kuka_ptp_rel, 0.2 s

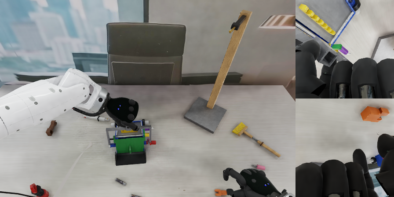R joints -131 -32 83 -96 -42 -19 -27, 295 -292 50, 6 72 -69, -100 9 0, 25, tips -18 -131 192, -9 -162 192, -19 -117 104, -8 -115 99, 5 -116 88. L joints 25 -57 -6 -67 99 -46 42, 480 48 134, -2 0 -100, 10 -99 0, 17, tips -13 143 197, -10 163 190, -13 122 113, 1 121 103, 13 122 90. Camera 90 -16 695, 69 -1 -73, -2 -100 0

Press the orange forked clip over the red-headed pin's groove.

R: PTP_REL {A1 -2.30, A2 -0.18, A3 2.06, A4 0.18, A5 -1.63, A6 -1.15, A7 -1.07}
R: GRIP(28.4)
L: GRIP(0.0)
